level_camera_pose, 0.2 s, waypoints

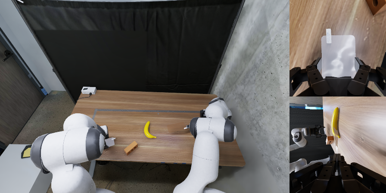R 374 998 589, -93 31 -20, 31 95 3, 2. L -281 1057 474, 26 96 7, 29 -1 -96, 65. Camera 1103, 1 74 67, 100 -2 0
R594750397407531480531595503002 L430764368526596507529499404065

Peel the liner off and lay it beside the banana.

R594761398407531480530595506000 L429771370525597507530500405054
